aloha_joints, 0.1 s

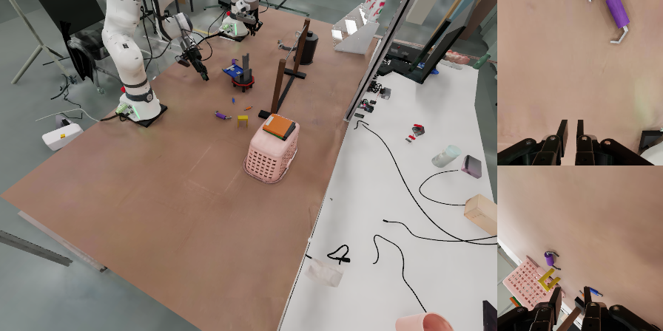R joints 61 24 31 -138 -58 100 -65, 158 -190 85, 74 -41 -53, -6 75 -66, 30. L joints -34 -16 -21 -153 6 126 33, 233 276 172, 0 27 -96, -100 0 0, 14. Camera 861 -1149 871, -22 54 -81, 89 44 6
[-0.587, -0.273, -0.372, -2.676, 0.100, 2.191, 0.578, 0.16, 1.066, 0.412, 0.548, -2.404, -1.015, 1.750, -1.128, 0.34]

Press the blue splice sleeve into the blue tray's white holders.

[-0.587, -0.273, -0.372, -2.676, 0.100, 2.191, 0.578, 0.16, 0.996, 0.340, 0.546, -2.454, -0.957, 1.852, -1.078, 0.35]
